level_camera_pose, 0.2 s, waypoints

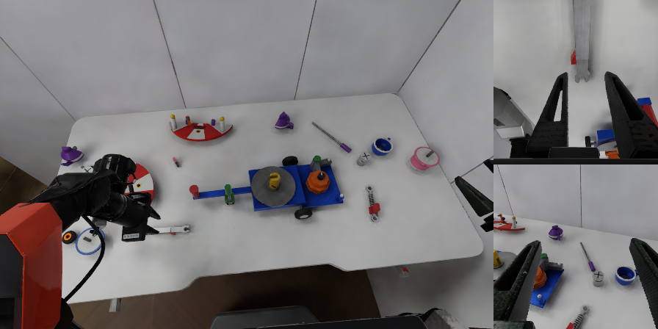R 409 395 214, -44 -1 90, 90 -1 44, 70. L -228 616 194, 24 97 6, -3 -6 100, 28. Camera 688, 0 86 51, 100 0 0
R602599304456499590590499544070 L443654298524597506497494600028

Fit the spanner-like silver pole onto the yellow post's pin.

R602599304456499590590500544070 L443656299527596502494500600028
